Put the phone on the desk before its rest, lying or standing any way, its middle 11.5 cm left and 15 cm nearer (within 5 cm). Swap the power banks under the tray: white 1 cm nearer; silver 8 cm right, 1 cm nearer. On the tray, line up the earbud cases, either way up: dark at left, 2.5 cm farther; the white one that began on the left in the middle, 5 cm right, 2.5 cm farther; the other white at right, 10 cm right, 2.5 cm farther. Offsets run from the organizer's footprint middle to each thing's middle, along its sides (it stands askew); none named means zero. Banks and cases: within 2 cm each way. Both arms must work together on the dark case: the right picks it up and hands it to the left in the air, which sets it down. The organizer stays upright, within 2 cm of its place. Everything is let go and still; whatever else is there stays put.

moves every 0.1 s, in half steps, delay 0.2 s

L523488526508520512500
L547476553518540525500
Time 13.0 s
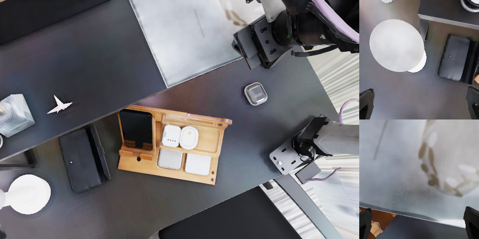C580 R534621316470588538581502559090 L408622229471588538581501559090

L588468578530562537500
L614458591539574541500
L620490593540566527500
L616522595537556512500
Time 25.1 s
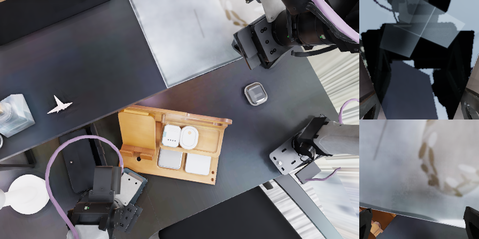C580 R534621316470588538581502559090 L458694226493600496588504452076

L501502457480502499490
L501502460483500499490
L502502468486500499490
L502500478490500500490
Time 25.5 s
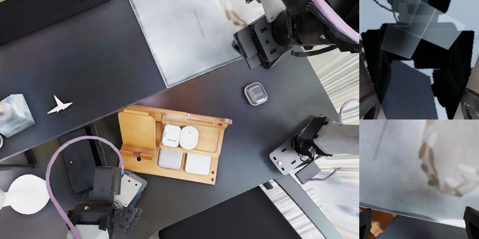C580 R534621316470588538581502559090 L458695224493600493588503452076

L502500488
hold
hold
hold
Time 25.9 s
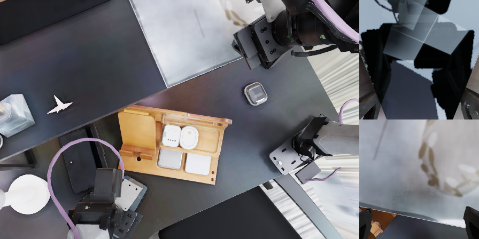C580 R534621316470588538581502559090 L458695220493599487588500452076

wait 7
L500498503500500500514
L500498503500500500514
L500498503500500500511
hold
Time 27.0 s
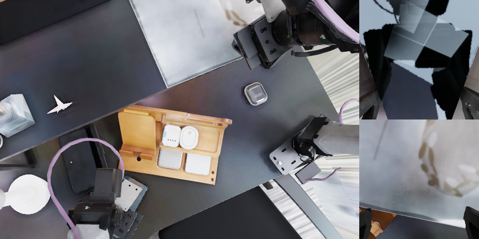C580 R534621316470588538581502559090 L459695220494599487588500452084

L499474504502498501500
L498450506502496501500
L516426541533490503500
L534414573559486506500
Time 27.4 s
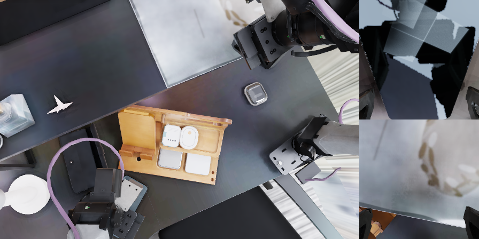C580 R534621316470588538581502559090 L459694220494599487588500452089

L565434595582484499500
L580458615596482492500
L587482613599476482500
L588486611598474473500
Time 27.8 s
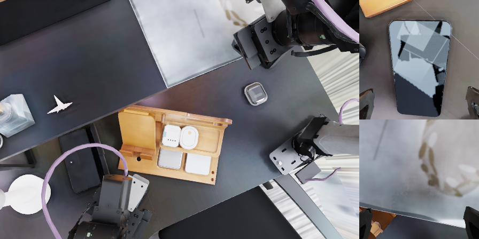C580 R534621316470588538581502559090 L466682230495598517588513455089

L589470607597470462483
L590452605596470454483
L584448587588470447491
L576450571578472444500
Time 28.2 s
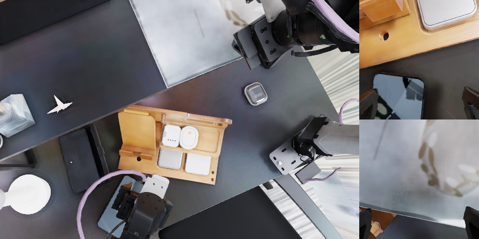C580 R534621316470588538581502559090 L480685239503585552592519464077

L559458555564474449500
L547460547554476451500
L523466542542478464500
L506476538532480477500
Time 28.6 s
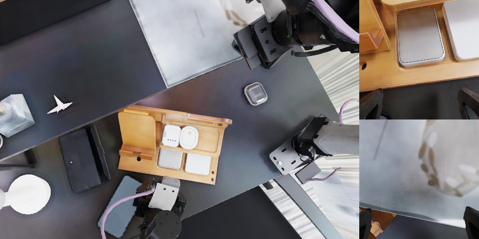C580 R534621316470588538581502559090 L491685244513567573596509475073

L498472532525484484500
L498472524519488489500
L499470520517492491500
L499474517515492494500
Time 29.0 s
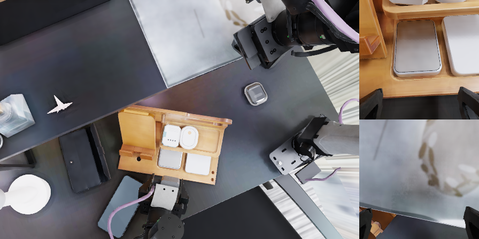C580 R534621316470588538581502559090 L493685246514560579598503481073

L498476516513494493500
L496478515512494494500
L498482512511494496500
L499488507508496496500
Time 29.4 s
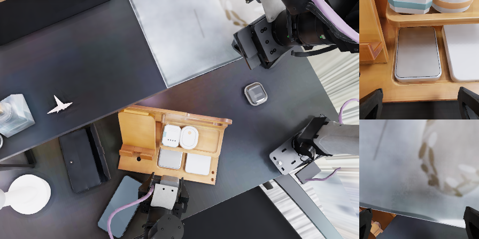C580 R534621316470588538581502559090 L493684247514557581598502482073

L499492504504498498500
hold
hold
hold
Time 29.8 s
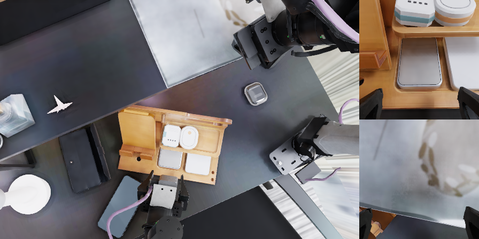C580 R534621316470588538581502559090 L493682249513553584599501484073

L508498522505502497500
L515494542509502495500
L514508552508502496500
L518508555507502495500
L522504553508504493500
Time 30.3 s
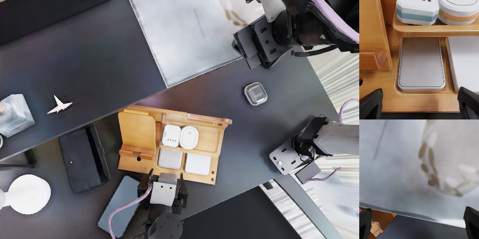C580 R534621316470588538581502559090 L492685251511554583599501486073

L521506545507506495500
L515514530504504498500
L510524516500504500500
L510516510
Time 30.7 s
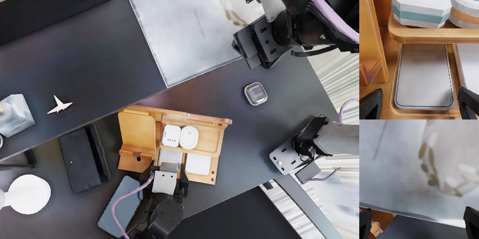C580 R534621316470588538581502559090 L492688256510553584599500487073

L510504510
L509500507
L508502506
L508502506
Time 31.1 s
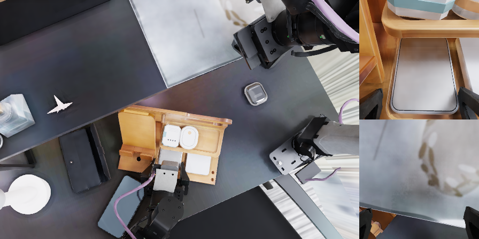C580 R534621316470588538581502559090 L493690257510553584599501487073

L505502504
L502502501
hold
hold
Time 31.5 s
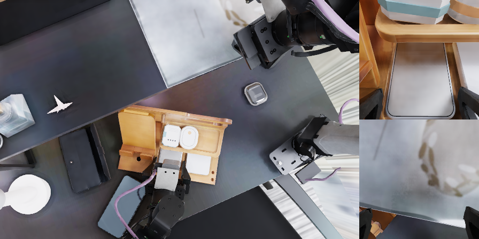C580 R534621316470588538581502559090 L494690258512553584599500486073

L498502499499500502480
L498502499499500502480
L498502499499500502489
L498502499499500502490
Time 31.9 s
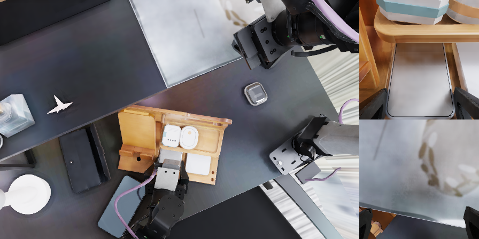C580 R534621316470588538581502559090 L494690258512553584599500486063

L498502499499500502490
L498502499499500502490
L497494490495498503490
L495486483491498505490
L497470478496498502490
L501456480504498498490
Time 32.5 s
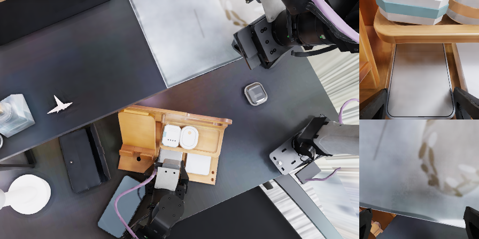C580 R534621316470588538581502559090 L494690258512554583599501485063

L504464488505498497490
L499478492505496497490
L494492495502494497490
L495492496504494498490
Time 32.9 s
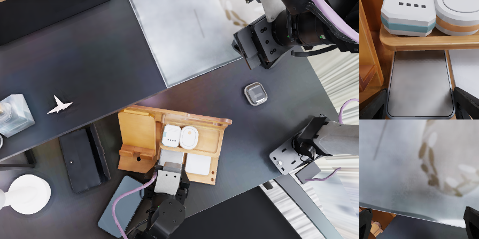C580 R534621316470588538581502559090 L494685255513555582599501484063

L497488500505494497490
L499484502507494495490
L499484502507496495490
L499486502505496497490
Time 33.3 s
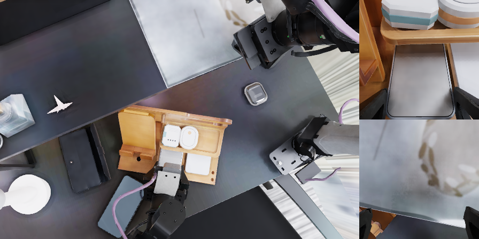C580 R534621316470588538581502559090 L494686255512556582599502485063

L500492503
L502494504
L502496504
L503496502
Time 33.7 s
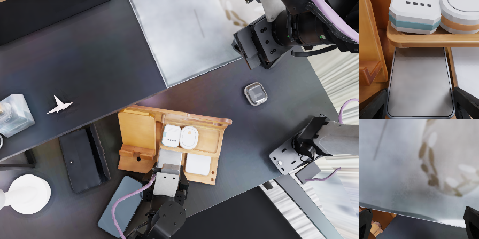C580 R534621316470588538581502559090 L493684255511555583599501487063

L503496502
L503496502
L503498502
L503498502
L503496502
L503498502
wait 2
L519502505500496500490
L536506506499492502490
L569508507499492502490
L584510503498492503490
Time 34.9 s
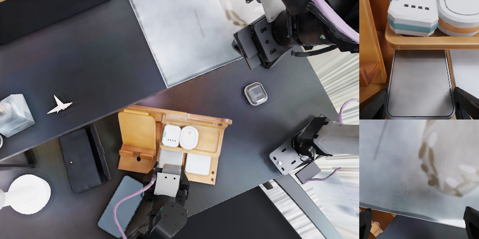C580 R534621316470588538581502559090 L497684255511553584599501487063

L589514497496492505490
L588518496495492506490
L578520496494492508490
L572522496494492511490
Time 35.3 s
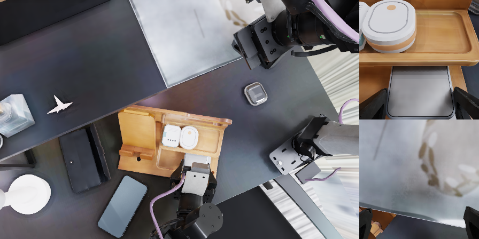C580 R534621316470588538581502559090 L514683256514552584599499485063

L559522496494492511490
L554522497495494509490
L531526499497494507490
L513530503498494506490
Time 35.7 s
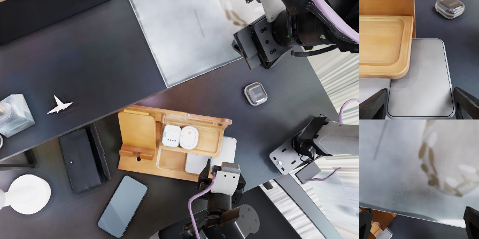C580 R534621316470588538581502559090 L532682256516551584599497484063

L486538499497494510490
L471540495496496512490
L474530494497496510490
L474524494497496510490
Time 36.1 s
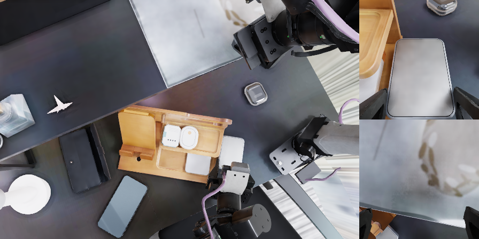C580 R534621316470588538581502559090 L535685256515552584599497485063

L477524494497496510490
L477522497497496510490
L477524497497496510490
L477524497497496510490
L478522495497498510490
L485514496497498507490
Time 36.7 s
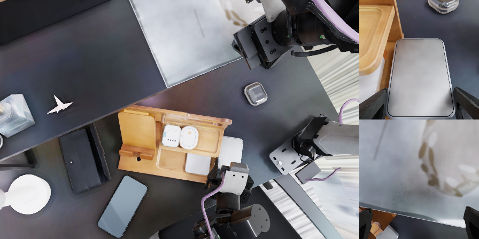C580 R534621316470588538581502559090 L534686256514552584599498485063

L491506498
L496502499
hold
hold
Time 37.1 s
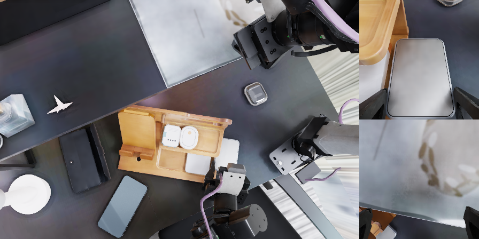C580 R534621316470588538581502559090 L532688255512553584599500486063

hold
hold
hold
R518508484503472490500 L495500503501502498490
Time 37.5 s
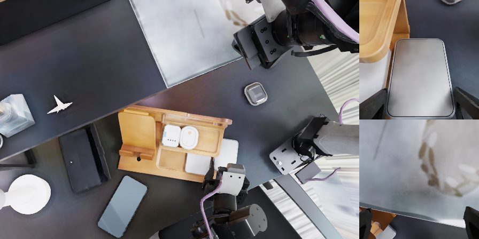C580 R534621316470588538581502559090 L532689255511554584599501486063

R536514467505444481500 L488500506
R560520448511416473500 L479500507
R576518437518398471500 L472500506501504496490
R579522430522388469500 L465500503
R575526429525386469500 L460500502498506499490
